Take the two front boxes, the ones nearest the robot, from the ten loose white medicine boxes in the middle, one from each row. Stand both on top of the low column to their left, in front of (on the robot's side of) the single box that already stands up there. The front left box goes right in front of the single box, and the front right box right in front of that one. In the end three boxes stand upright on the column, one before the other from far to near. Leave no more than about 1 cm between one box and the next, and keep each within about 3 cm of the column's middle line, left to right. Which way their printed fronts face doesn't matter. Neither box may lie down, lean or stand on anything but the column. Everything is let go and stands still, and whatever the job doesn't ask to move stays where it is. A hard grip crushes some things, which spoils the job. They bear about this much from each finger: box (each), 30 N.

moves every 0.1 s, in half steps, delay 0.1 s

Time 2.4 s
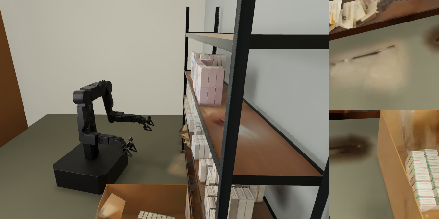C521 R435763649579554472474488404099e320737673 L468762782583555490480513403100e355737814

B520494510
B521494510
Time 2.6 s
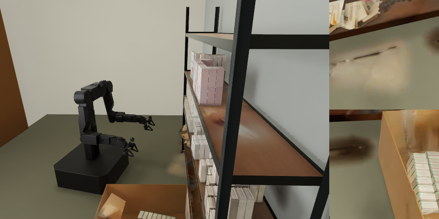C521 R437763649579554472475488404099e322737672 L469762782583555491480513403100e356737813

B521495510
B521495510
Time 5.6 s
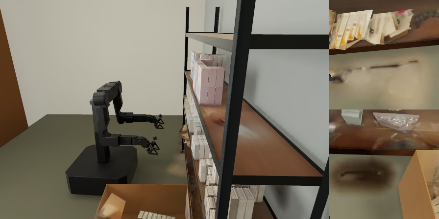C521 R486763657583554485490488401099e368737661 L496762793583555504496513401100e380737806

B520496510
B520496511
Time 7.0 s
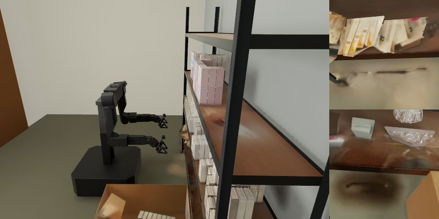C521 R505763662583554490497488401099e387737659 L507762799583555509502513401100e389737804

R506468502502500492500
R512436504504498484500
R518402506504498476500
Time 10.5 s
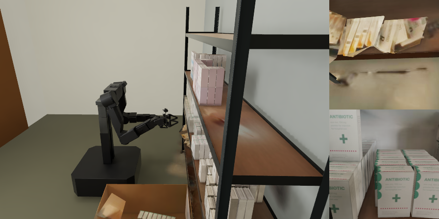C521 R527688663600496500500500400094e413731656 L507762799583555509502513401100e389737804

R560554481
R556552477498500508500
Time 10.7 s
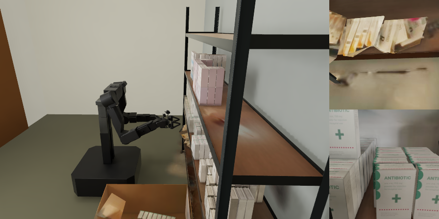C521 R533693661600496501501501400094e415729655 L507762799583555509502513401100e389737804

R556546485500498508500
R556540489
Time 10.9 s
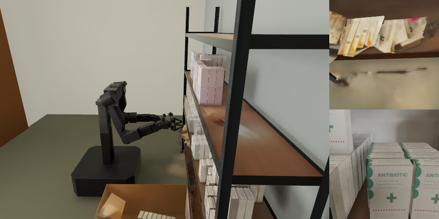C521 R538696659600497501501501400094e418727654 L507762799583555509502513401100e389737804

R554538491
R542532495498498504500
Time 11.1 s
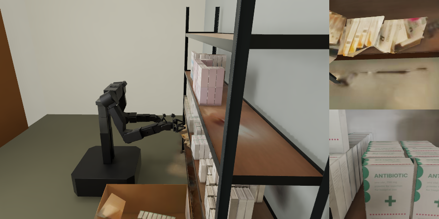C521 R543698658600497501502501400094e421726654 L507762799583555509502513401100e389737804

R534528497496498504500
R530524497496498506500
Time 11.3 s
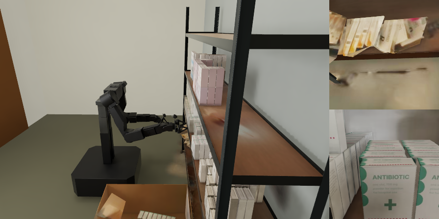C521 R546700658600497502502502400094e424724654 L507762799583555509502513401100e389737804

R526518500
R522514498
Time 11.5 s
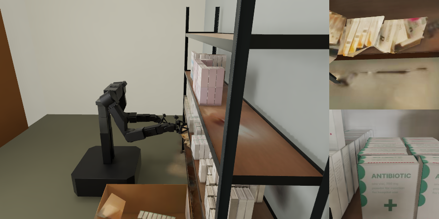C521 R548701658600498503503501400094e425723653 L507762799583555509502513401100e389737804

R520516498
R520516500
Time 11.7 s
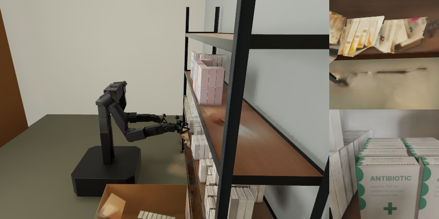C521 R550702658600498503503502400094e427722653 L507762799583555509502513401100e389737804

R520514500
R520514500
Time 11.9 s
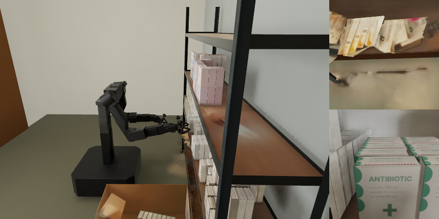C521 R552702658600498503503502400094e428721653 L507762799583555509502513401100e389737804

R514512500
R508512502
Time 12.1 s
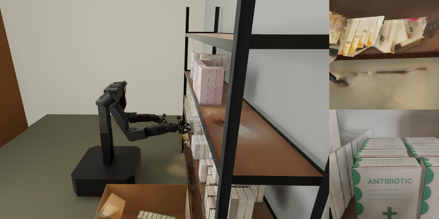C521 R553702657600498503503502400094e429721653 L507762799583555509502513401100e389737804

R504510502
R504512502
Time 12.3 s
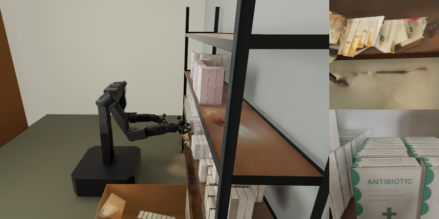C521 R553702657600498503503502400094e430720653 L507762799583555509502513401100e389737804

R504510502
R504506500
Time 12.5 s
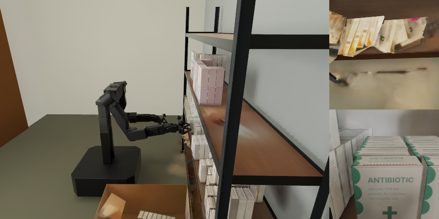C521 R553703658600499503503501400094e430720653 L507762799583555509502513401100e389737804

hold
hold
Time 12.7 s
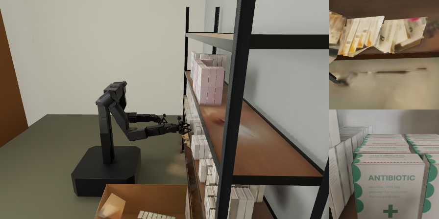C521 R554703658600499503503501400094e430720653 L507762799583555509502513401100e389737804

hold
hold
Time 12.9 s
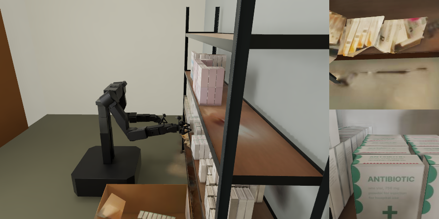C521 R554703658600499503503500400094e430720653 L507762799583555509502513401100e389737804

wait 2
R516504500500498500500
R532506501
R532506499
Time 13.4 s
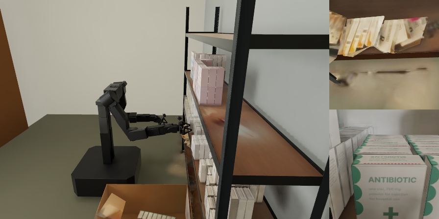C521 R556704658600499504504500400094e431719653 L507762799583555509502513401100e389737804

R526506502
R520512504
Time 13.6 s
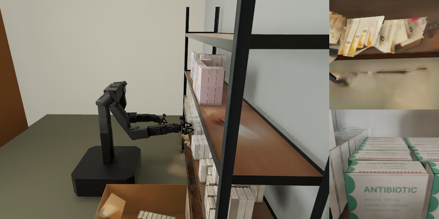C521 R559703657600498504504500400094e434717653 L507762799583555509502513401100e389737804

R518512504
R516506506
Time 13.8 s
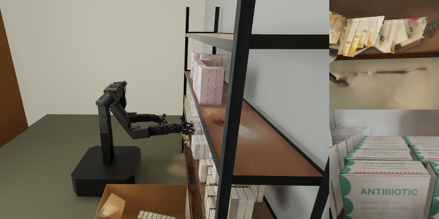C521 R561704657600499504504500400094e436715653 L507762799583555509502513401100e389737804

R512504506
R512502508
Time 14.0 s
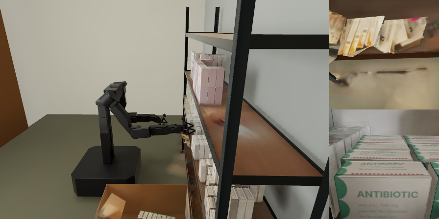C521 R562704657600499504504500400094e437714653 L507762799583555509502513401100e389737804

R512502508
R512502508
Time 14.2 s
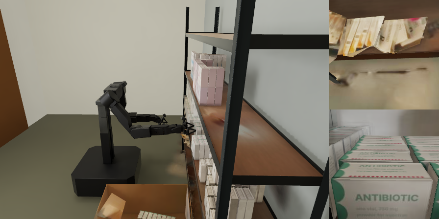C521 R563704657600499504504500400094e438713653 L507762799583555509502513401100e389737804

R508504506
R506504508
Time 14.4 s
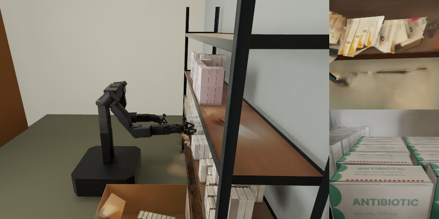C521 R564704657600499503503500400094e439713653 L507762799583555509502513401100e389737804

R504504508
R502504508
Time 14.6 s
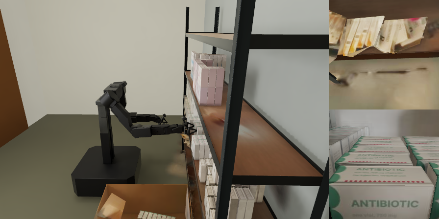C521 R565704656600499503503500400094e439712653 L507762799583555509502513401100e389737804

R502502506502498500495
R500502506502498500495
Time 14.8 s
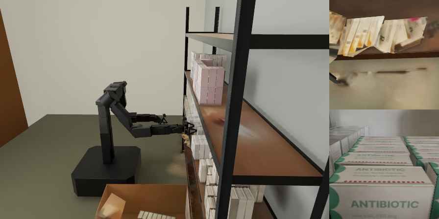C521 R565704657600499504504500400093e440712653 L507762799583555509502513401100e389737804

R500502506502498500492
R500500504502498500492
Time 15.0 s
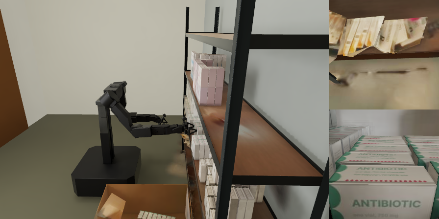C521 R565705657600499504504500400088e440712653 L507762799583555509502513401100e389737804

R500500502500500500492
R500500502500500500492
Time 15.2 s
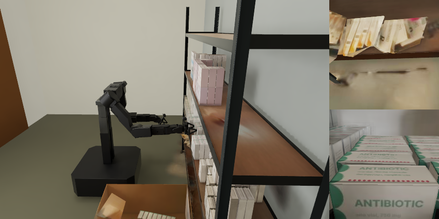C521 R565705657600499504504500400081e440712653 L507762799583555509502513401100e389737804

R500500504502498500492
R500500502500500500492
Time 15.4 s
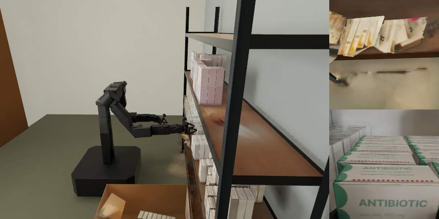C521 R565705657600499504504500400076e440712653 L507762799583555509502513401100e389737804

R500500500500500500495
R500500502500500500495
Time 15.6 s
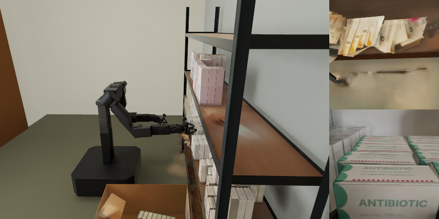C521 R565705657600499504504500400076e440712653 L507762799583555509502513401100e389737804

R500500500500500500506
hold
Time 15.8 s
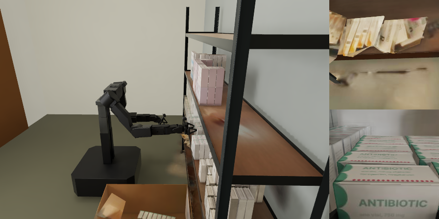C521 R565705657600499504504500400076e440712653 L507762799583555509502513401100e389737804

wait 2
R490486500
R482472500
R476438500
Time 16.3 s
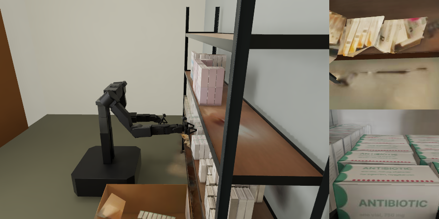C521 R565704657600501505505499400076e439712653 L507762799583555509502513401100e389737804

R472410497502502496500
R476378492502504490500
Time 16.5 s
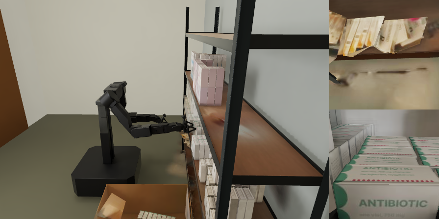C521 R563702658600503506506499400076e438713653 L507762799583555509502513401100e389737804

R478364492500504488500
R482360496500504490500
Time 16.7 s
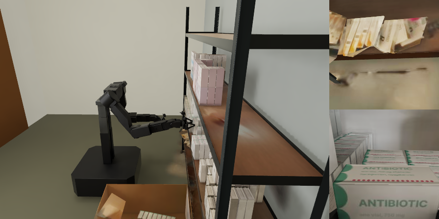C521 R560692658600504504504499400076e438713653 L507762799583555509502513401100e389737804

R482350496502504490500
R486382524502502490500
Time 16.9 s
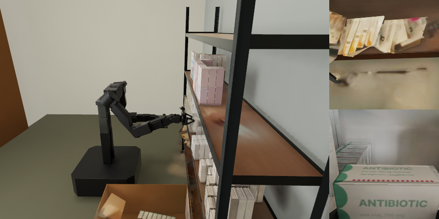C521 R559684658600505503503499400076e440712653 L507762799583555509502513401100e389737804

R491420554502502488500
R495460564
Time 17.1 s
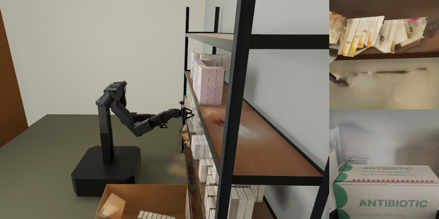C521 R558670659600501500500500400076e443709654 L507762799583555509502513401100e389737804

R499488572
R499500560498502498500
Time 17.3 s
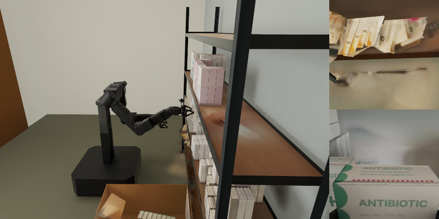C521 R559669666600501501501501400076e445709659 L507762799583555509502513401100e389737804

R499506560
R499506554
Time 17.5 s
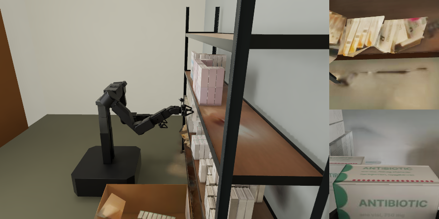C521 R559669672600501500500500400076e446710662 L507762799583555509502513401100e389737804

R499506536
R498510526
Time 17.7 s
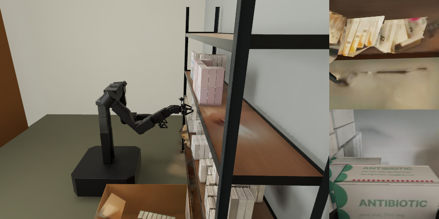C521 R559669677600500500500500400076e446710665 L506762799583555509502513401100e389737804

R498512526
R498510522
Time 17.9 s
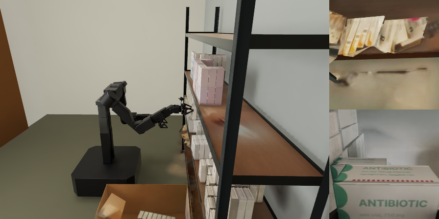C521 R559669678600500500500500400076e446710666 L506762799583555509502513401100e389737804

R498510518
R498510516
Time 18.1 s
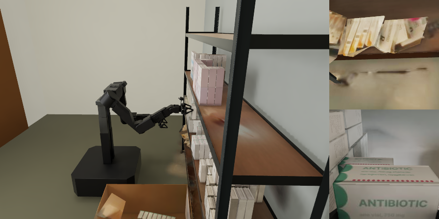C521 R559669681600499500500500400076e446710668 L506762799583555509502513401100e389737804

R500512516
R500514518498502500500
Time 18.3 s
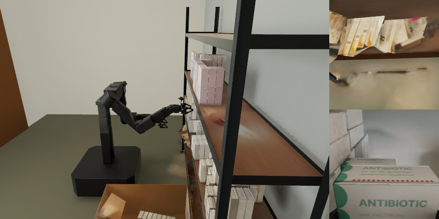C521 R559669682600499500500500400076e446710669 L506762799583555509502513401100e389737804

R500514512
R498512510e498500492
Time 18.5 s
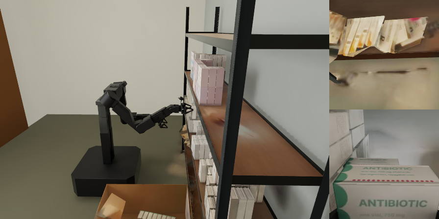C521 R560670683600498499499500400076e447710670 L506762799583555509502513401100e389737804

R498510504e498500488
R498508502
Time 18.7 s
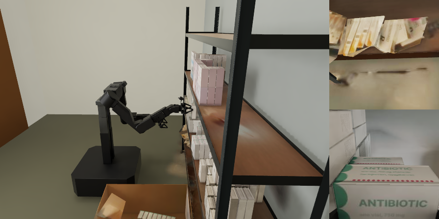C521 R560670686600498499499500400076e447710670 L506762799583555509502513401100e389737804

R498508490
R498508490
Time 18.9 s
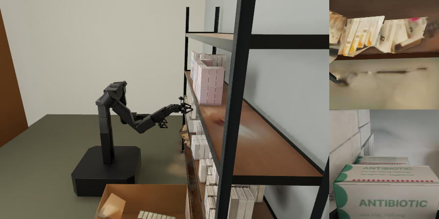C521 R560670686600499500500500400076e447710670 L506762799583555509502513401100e389737804

R498506494
R500502496
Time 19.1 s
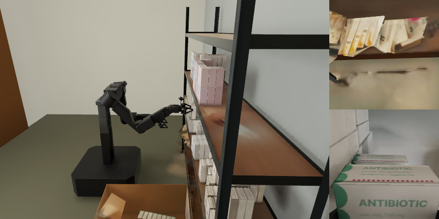C521 R559671686600499500500499400076e446711669 L506762799583555509502513401100e389737804

hold
hold
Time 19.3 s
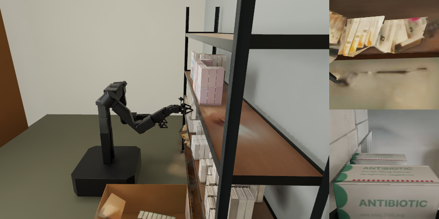C521 R559671685600499499499499400076e446711669 L506762799583555509502513401100e389737804

hold
R514502498
R530504497
R540510495
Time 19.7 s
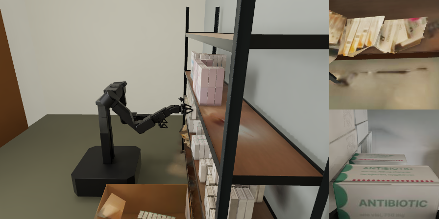C521 R561672685600498499499500400076e447710669 L506762799583555509502513401100e389737804

R536498497
R530498497
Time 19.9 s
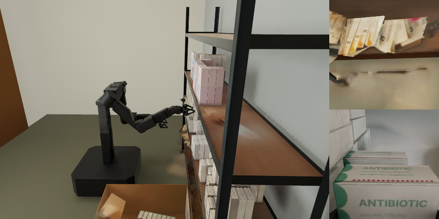C521 R564673685600499499499500400076e449708669 L506762799583555509502513401100e389737804

R522500498
R516504500
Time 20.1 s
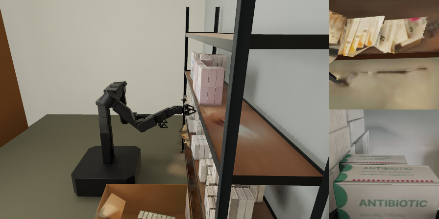C521 R566673684600499499499500400076e450707669 L506762799583555509502513401100e389737804

R514502500
R516502500
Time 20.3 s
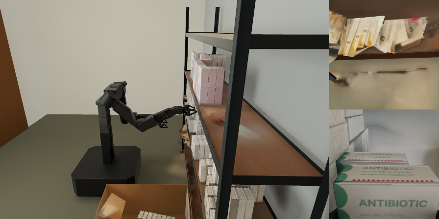C521 R568674684600499499499499400076e450706669 L506762799583555509502513401100e389737804

R514500500e510486492
R508504500e506490490
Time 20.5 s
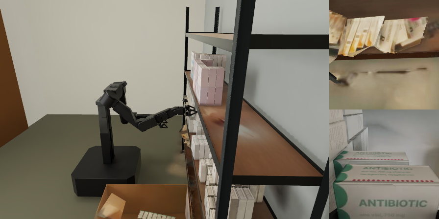C521 R569675684600499499499500400076e451705669 L506762799583555509502513401100e389737804

R504508502
R504508502
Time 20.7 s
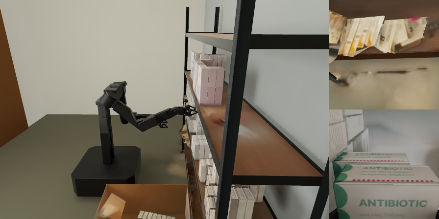C521 R569675684600498499499500400076e451704668 L506762799583555509502513401100e389737804

R502508504
R502508504
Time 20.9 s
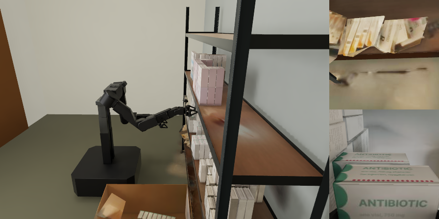C521 R569675684600498499499500400076e451704668 L506762799583555509502513401100e389737804

R502506504
R502504504
R502504504
R502504502
R502504502
R502506502
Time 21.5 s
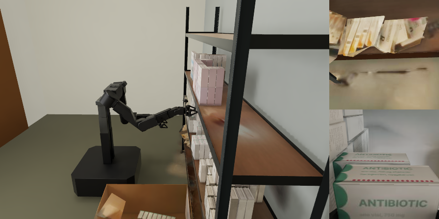C521 R570675684600498499499500400076e452704668 L506762799583555509502513401100e389737804

R502504502
hold
